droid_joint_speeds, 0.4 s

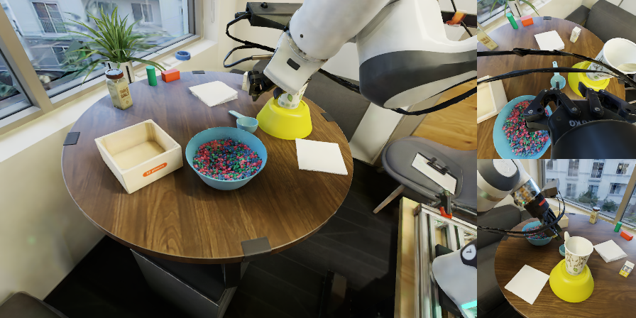R joints 13 -5 -5 -127 -45 139 -101, 606 6 134, 44 -40 -80, -67 -75 1, 53. Camera 423 491 396, 32 -66 -68, -86 -51 9

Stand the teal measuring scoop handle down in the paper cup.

[-0.02, 0.12, -0.03, 0.03, 0.07, 0.18, -0.18, 0.40]
